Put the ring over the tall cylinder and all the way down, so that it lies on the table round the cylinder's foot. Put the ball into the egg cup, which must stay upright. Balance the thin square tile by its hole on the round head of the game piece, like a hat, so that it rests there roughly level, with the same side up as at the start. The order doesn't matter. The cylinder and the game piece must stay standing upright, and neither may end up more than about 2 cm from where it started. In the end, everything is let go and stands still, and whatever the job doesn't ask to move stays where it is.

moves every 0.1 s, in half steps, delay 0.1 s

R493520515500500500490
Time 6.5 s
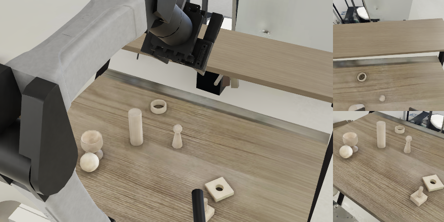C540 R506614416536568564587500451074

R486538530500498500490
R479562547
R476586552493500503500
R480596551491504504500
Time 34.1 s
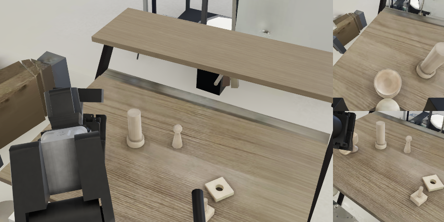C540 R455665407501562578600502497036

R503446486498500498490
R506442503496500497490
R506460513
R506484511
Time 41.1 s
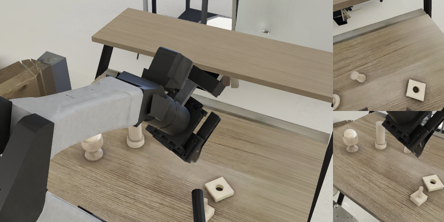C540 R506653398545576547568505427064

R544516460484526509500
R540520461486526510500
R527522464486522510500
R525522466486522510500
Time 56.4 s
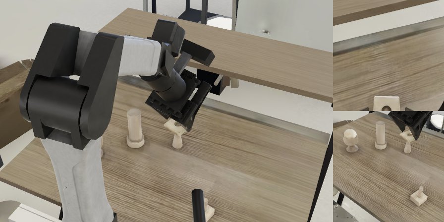C540 R503658425539582542574499433060

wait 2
R490478490507498497500
R481456480513496494500
R468432463511498496500
R458414453504500499500
R458426455496500501500
R464442456487504504500
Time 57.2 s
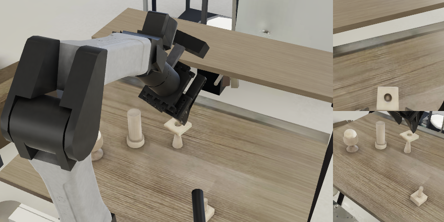C540 R499649421539579547576502435060

R480464466489506502500
R489478471492506500500
R496486477496506499500
R499484484
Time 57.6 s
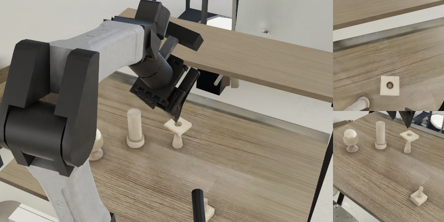C540 R496646418537583543576500435060

R502480492503504496500
R503480494503504494500
R503480496505504495500
R502484500505504497500
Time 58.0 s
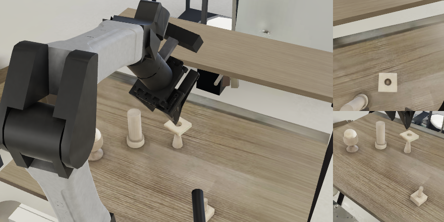C540 R496645417537583541575499434060

R502490502
hold
hold
hold
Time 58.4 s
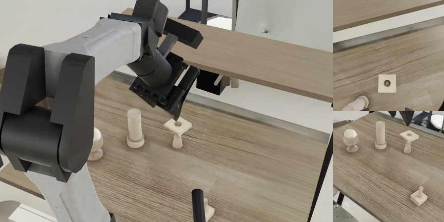C540 R496643417539582543574500433060

hold
hold
hold
hold
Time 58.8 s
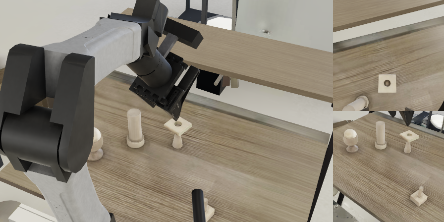C540 R496643417539582543574500433060

hold
hold
hold
hold
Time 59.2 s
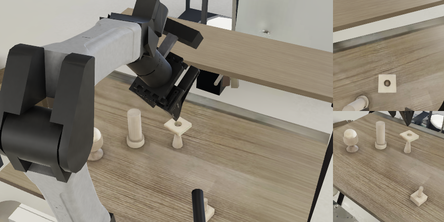C540 R496643417539582543574500433060

hold
hold
hold
hold
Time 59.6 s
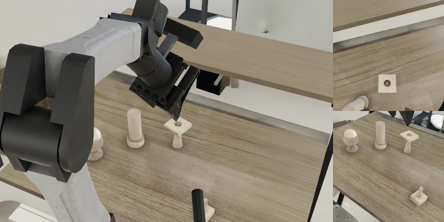C540 R496643417539582543574500433060

done
